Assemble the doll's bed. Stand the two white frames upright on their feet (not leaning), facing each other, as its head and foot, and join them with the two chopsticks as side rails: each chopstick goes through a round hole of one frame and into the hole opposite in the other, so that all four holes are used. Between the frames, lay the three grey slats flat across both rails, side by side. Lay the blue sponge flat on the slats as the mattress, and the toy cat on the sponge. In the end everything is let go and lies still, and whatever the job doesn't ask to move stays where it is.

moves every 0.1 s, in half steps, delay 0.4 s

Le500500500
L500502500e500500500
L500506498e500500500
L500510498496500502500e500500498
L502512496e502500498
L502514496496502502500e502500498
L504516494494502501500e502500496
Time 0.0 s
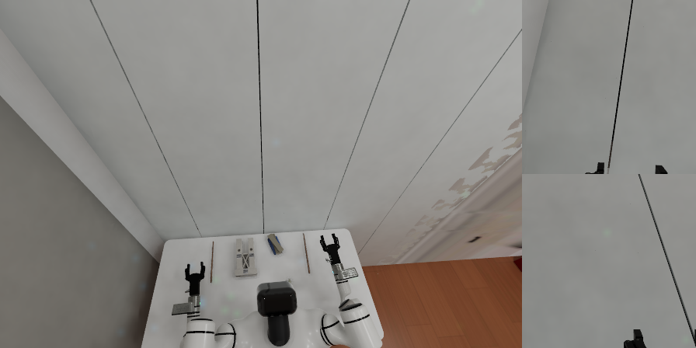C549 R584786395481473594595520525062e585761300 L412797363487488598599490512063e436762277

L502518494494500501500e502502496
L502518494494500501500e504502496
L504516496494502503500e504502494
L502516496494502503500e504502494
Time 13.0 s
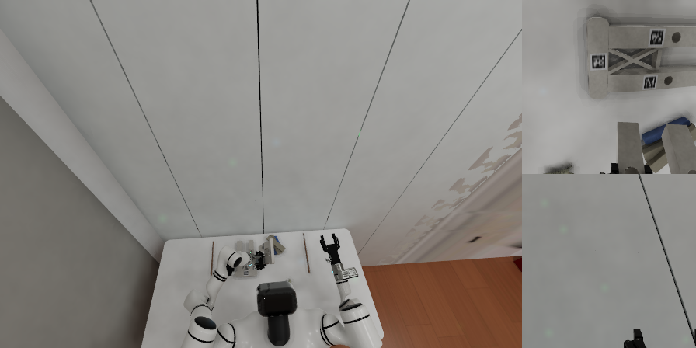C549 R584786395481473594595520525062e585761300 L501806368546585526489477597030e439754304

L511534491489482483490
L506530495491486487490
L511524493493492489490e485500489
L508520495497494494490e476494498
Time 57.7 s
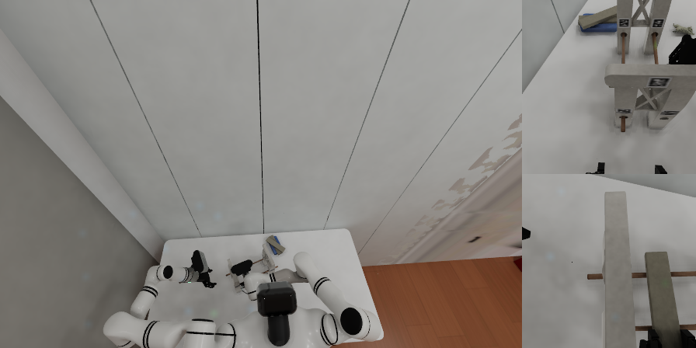C549 R479818345486593534592500539029e540731332 L435804347534591523540508409062e392714278

hold
hold
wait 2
R500500500500500500514
R500500500500500500507
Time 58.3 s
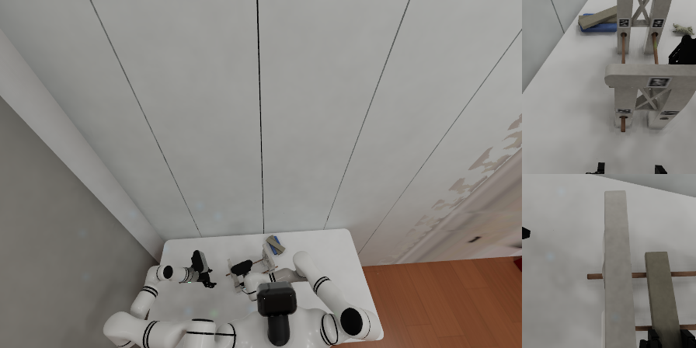C549 R479818346486593535592499539029e540730332 L435804347534591523540508409062e392714278

hold
hold
hold
hold
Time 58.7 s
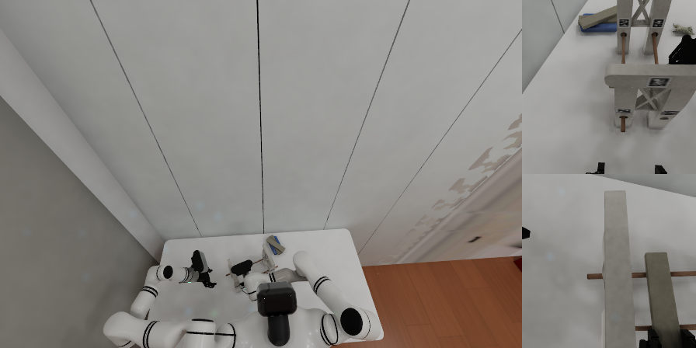C549 R479818346486593535592499539037e540729332 L435804347534591523540508409062e392714278

R504484498
R506470497498498500500
R517450513496496500500
R526438528492492499500e536446543
R538424549492490499500e552434549
R541414562490488499500
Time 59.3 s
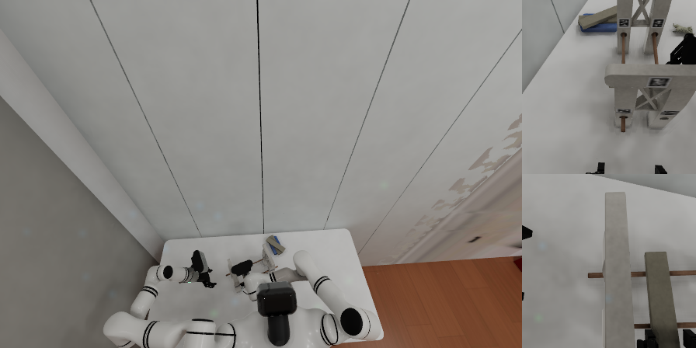C549 R479815345486593534592500540036e542727335 L435804347534591523540508409062e392714278

R547412562492490497500
R551412557492490495500
R552424549494488496500
R552432549496490498500
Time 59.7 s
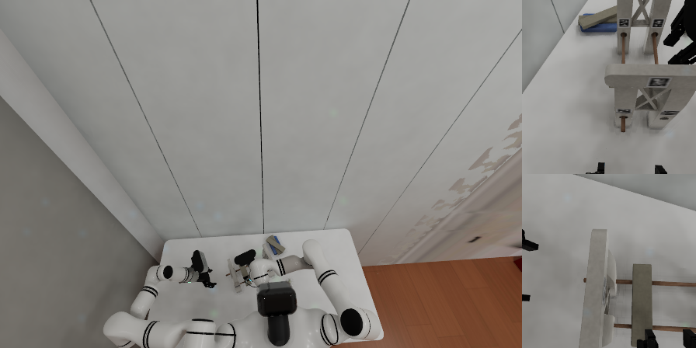C549 R485800352483595526587502549036e550717342 L435804347534591523540508409062e392714278

R557454541496490496500
R557470541496492496500
R559486539496492498508
R559494539496494498508
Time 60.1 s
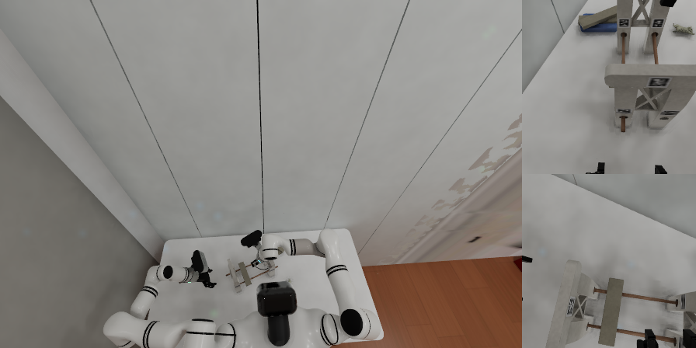C549 R495784362484597520582502557036e561707346 L435804347534591523540508409062e392714278

R559508537496494498505
R557518537498494498500e543522496
R553530535498494498500e539528495
R553538533498494498500
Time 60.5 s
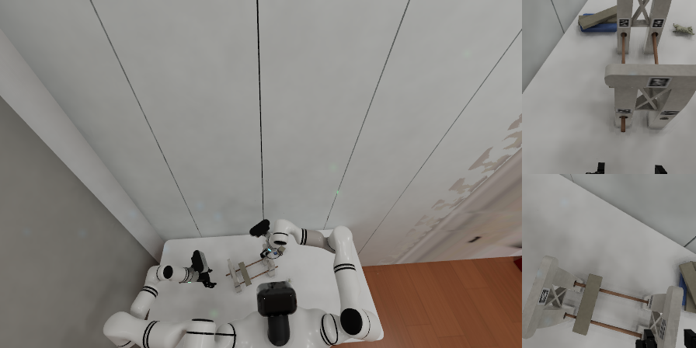C549 R506780370485597517577501564043e570704347 L435804347534591523540508409062e392714278

R548542530498494498500
R546548530498494498500
R540552527498494498500
R536556525498494498500
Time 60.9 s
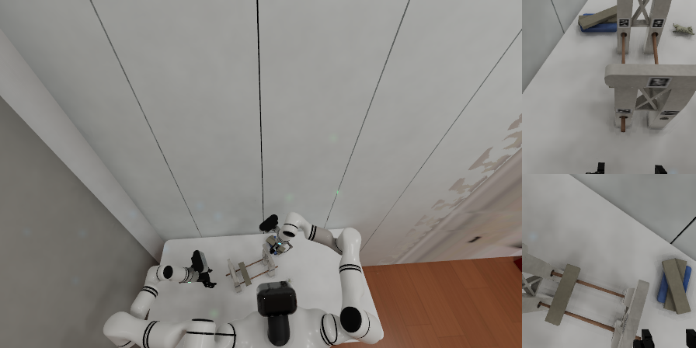C549 R517785376485598514572501569043e578708346 L435804347534591523540508409062e392714278

R530560521500494500500
R527556518500496500500
R519538510
R511532509500498500500
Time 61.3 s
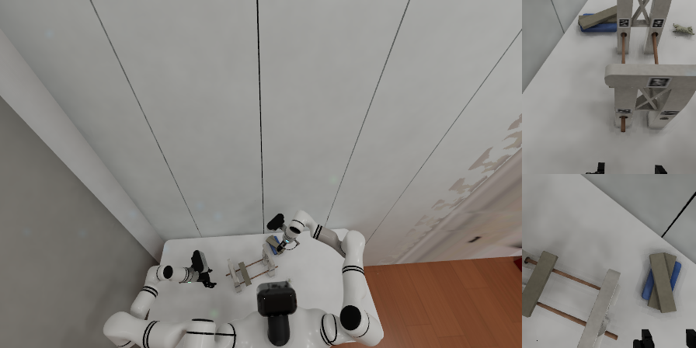C549 R525795383486598513568500573043e582712345 L435804347534591523540508409062e392714278

R509534511500496502500
R513534509500496500500
R510526505
R506518502
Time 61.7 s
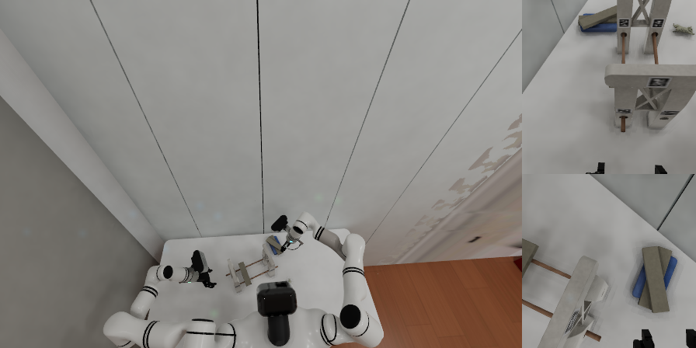C549 R528803386485598513566500575043e583717344 L435804347534591523540508409062e392714278

R506516502
R504516502
R506518502500498500500
R506518502
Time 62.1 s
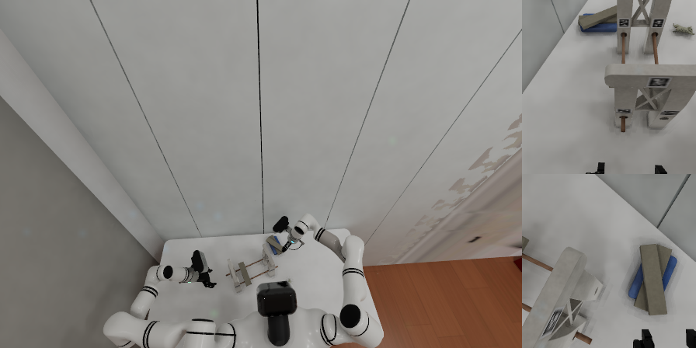C549 R530808388485598513565500576043e583719343 L435804347534591523540508409062e392714278

R506518502
R504514502
R502508500e501514494
R502506498e502512494
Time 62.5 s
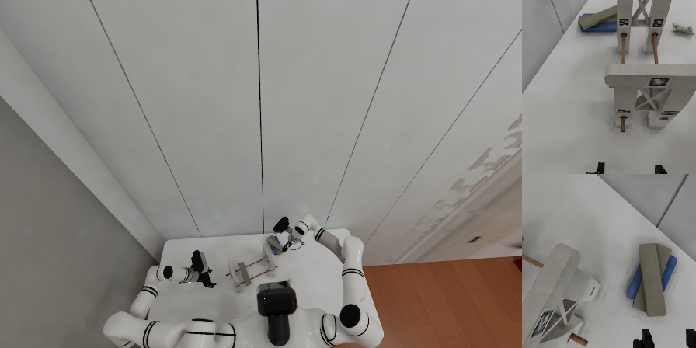C549 R531810389484598513564500577043e583720343 L435804347534591523540508409062e392714278

R502506496
R502504496
R502504496
R502504496
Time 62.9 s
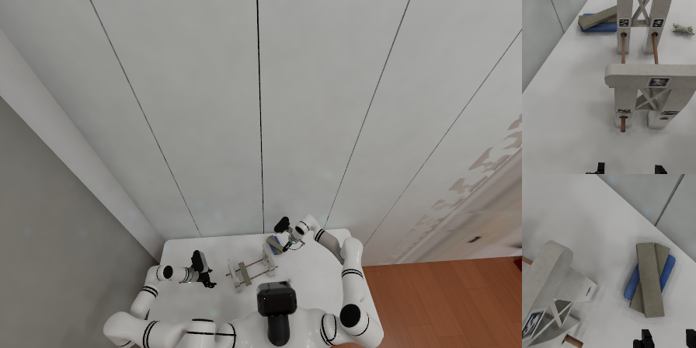C549 R531812389484598514564500577043e583722342 L435804347534591523540508409062e392714278

hold
hold
hold
R494516505503496506500
R489530511507494511500
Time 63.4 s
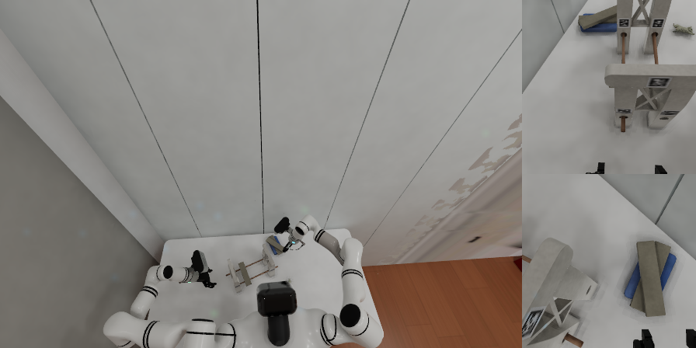C549 R532812389485598513564500577043e583723342 L435804347534591523540508409062e392714278

R487544515509496513500
R487546517511496513500
R489538511507496511500
R493532509505498506500
R489526509503500506500
R492522505502498504500
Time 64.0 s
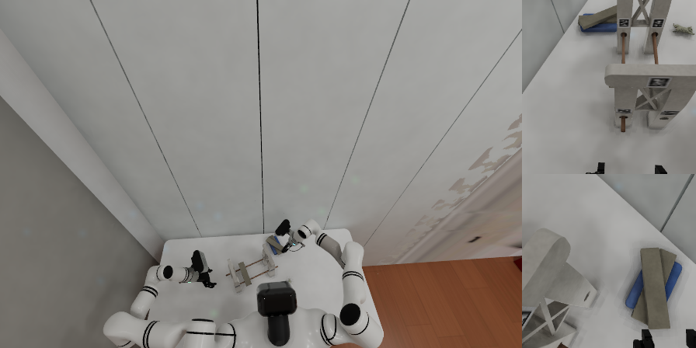C549 R529819392476595519560500580043e584728340 L435804347534591523540508409062e392714278

R492516505502500504500
R492514505
R496508504
R496508502500500502500
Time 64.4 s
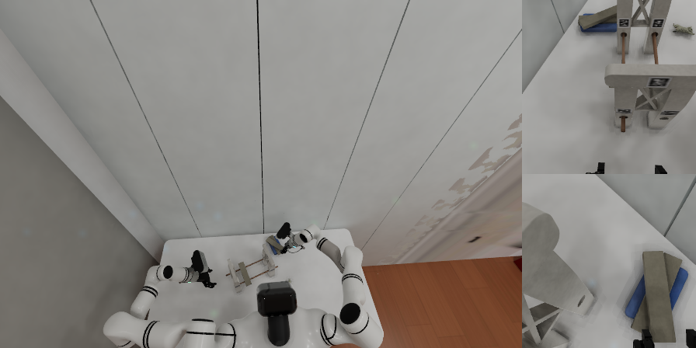C549 R528825394472594521559499581043e584732337 L435804347534591523540508409062e392714278

R492510503
R492512503
R492506503
R494500503502500502460
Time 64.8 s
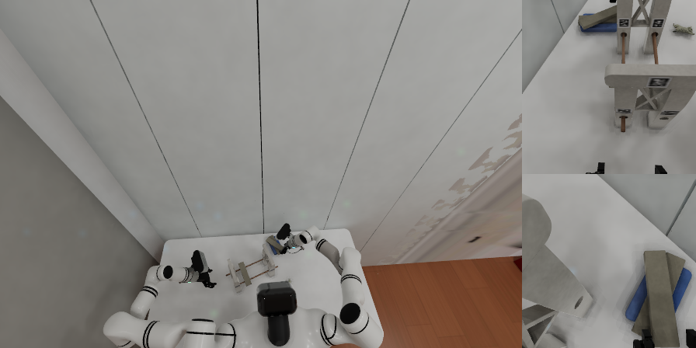C549 R527828394471593522558499581043e583734337 L435804347534591523540508409062e392714278

R496498504502500502460
R498498504500500502470
R500498504500500500472
R498498502500500500472
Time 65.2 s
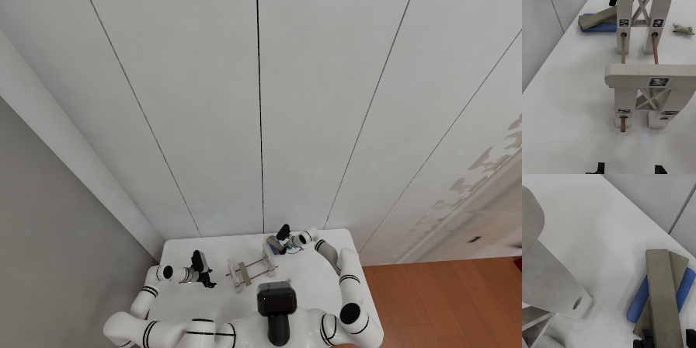C549 R526830395470593522558500581030e581734337 L435804347534591523540508409062e392714278

R498500500502500500472
hold
hold
R504500502
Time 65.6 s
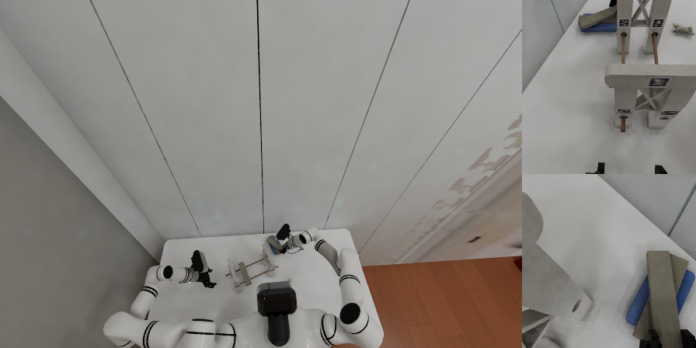C549 R526829395470593522558500581029e581735337 L435804347534591523540508409062e392714278

hold
hold
hold
hold
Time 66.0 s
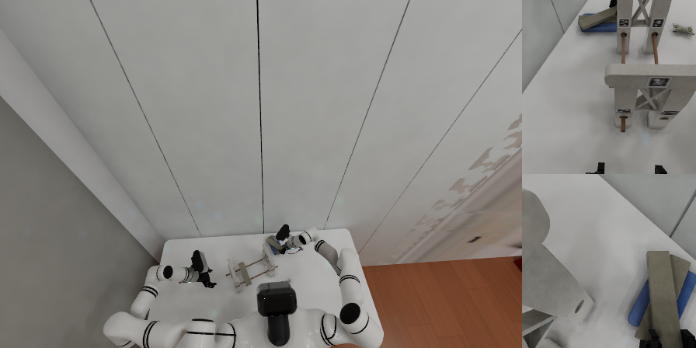C549 R526829395470593522558500581029e582734337 L435804347534591523540508409062e392714278

hold
R500482498
R498464498
R494434496500504500490
R489412491500508500490
R481394486502508500490
R479388482502510500490
R472386478502512498490
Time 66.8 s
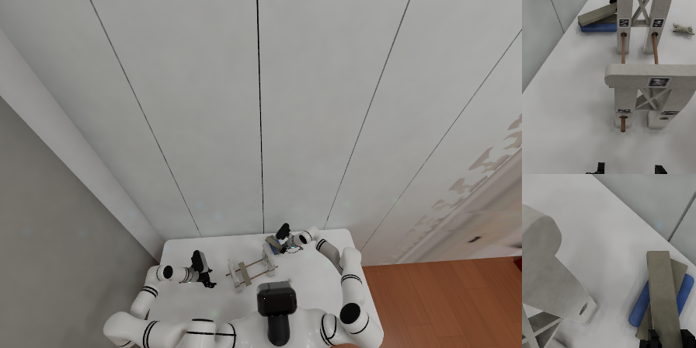C549 R525823393470593522561501580029e585731338 L435804347534591523540508409062e392714278

R468390475500512498490e488460519
R457398466500512500490e474466518
R451410458500514500490
R450434456502510498490
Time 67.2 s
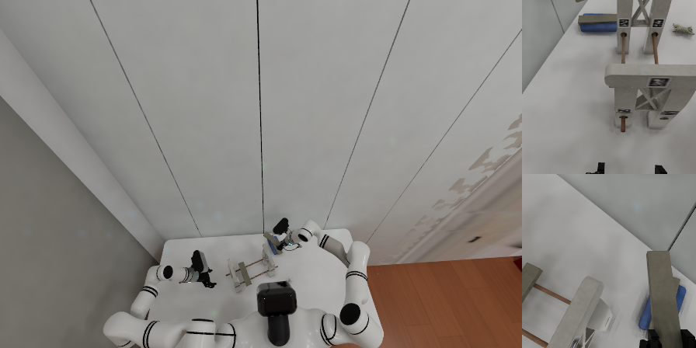C549 R520801389472593524568502573029e588722341 L435804347534591523540508409062e392714278

R449454460502508498490
R463474467500506498490
R459490462498506500490
R452500456498508500490
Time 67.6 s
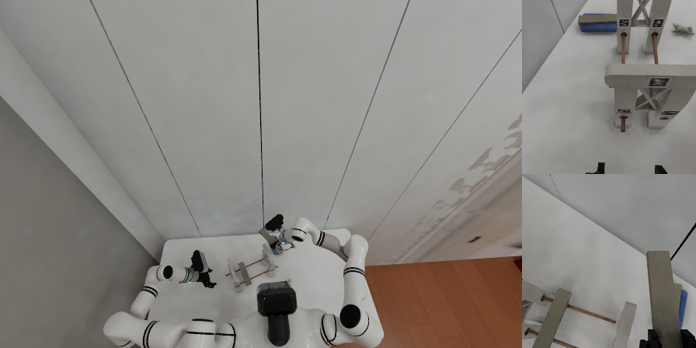C549 R511783381474593527576502565029e582715344 L435804347534591523540508409062e392714278

R446514447498506498490
R452524450500508498490
R460538450500508498490
R464546453498506498490
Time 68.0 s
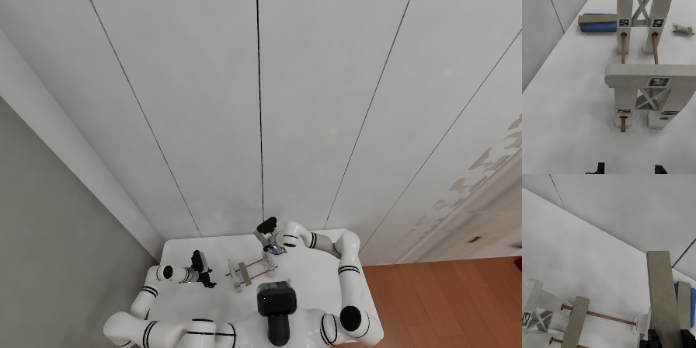C549 R503780373477593528581502559029e574714346 L435804347534591523540508409062e392714278

R472552455498506498490
R477556460500508500490
R481560460500506500490
R483564458500506500490
